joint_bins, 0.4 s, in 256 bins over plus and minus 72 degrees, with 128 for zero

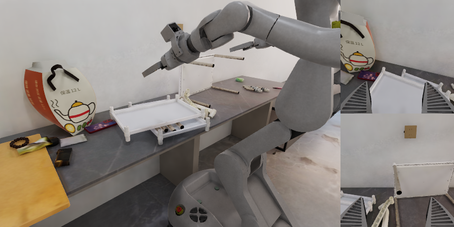R joints -143 4 8 -167 6 -25 7, 359 -249 397, 93 2 -36, 2 -100 -2, 119. L joints 123 -10 -24 -163 -22 50 -12, 386 298 350, 89 -3 -45, 8 -97 22, 102. Camera -281 782 503, 70 -59 -39, -65 -76 0

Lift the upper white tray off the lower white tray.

128 128 128 128 128 128 128 253 97 160 122 158 126 151 123 158
